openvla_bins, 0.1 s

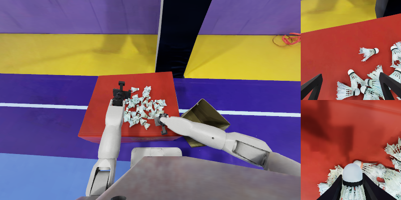R 80 177 846, -4 26 96, -98 18 -9, 30. L -225 -79 846, -7 -45 89, 99 10 12, 89. Base. Camera 937, 0 -45 -90

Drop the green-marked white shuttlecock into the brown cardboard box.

128 129 128 126 128 129 74 128 128 128 128 128 128 255 128 128 128
